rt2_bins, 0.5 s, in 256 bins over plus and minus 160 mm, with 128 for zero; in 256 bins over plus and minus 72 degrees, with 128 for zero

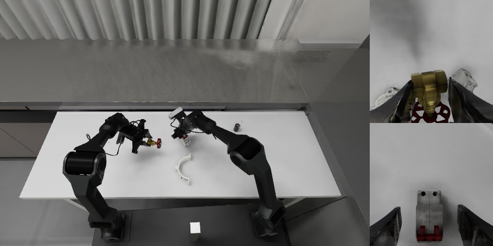R 412 20 100, 33 25 -91, 64 -77 2, 56. L 342 185 118, 9 -43 -90, 96 -21 19, 35. Camera -129 26 956, 57 -2 -82, -3 -100 1

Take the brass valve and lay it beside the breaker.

0 68 193 156 118 115 188 38 128 128 128 128 128 128 255
